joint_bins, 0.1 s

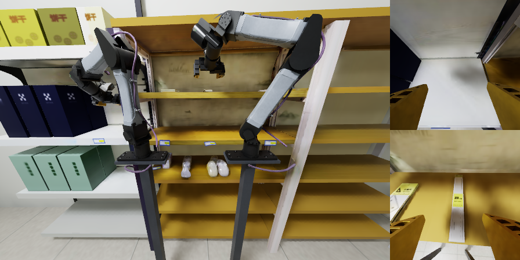R joints 67 65 81 -66 52 43, 213 -62 347, 88 6 -47, 6 -100 -1, 92. L joints 64 90 73 -40 48 48, 272 510 209, 83 0 -56, 1 -100 1, 93. Camera -445 -4 264, 95 2 -31, 1 -100 -2

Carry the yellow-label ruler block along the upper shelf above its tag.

135 122 122 132 122 122 255 128 128 128 128 128 128 255
